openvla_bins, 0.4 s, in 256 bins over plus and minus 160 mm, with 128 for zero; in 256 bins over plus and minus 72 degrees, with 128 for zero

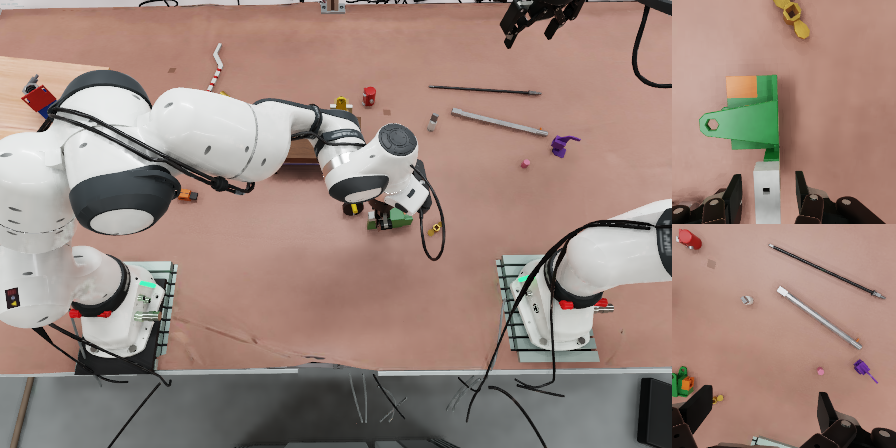R 397 -379 845, 1 38 92, 97 -24 9, 88. L 107 -20 1034, 1 37 93, 12 92 -37, 49. Camera 1027, 0 -37 -93

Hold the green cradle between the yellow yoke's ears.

128 128 128 128 128 128 255 128 128 129 128 128 128 128
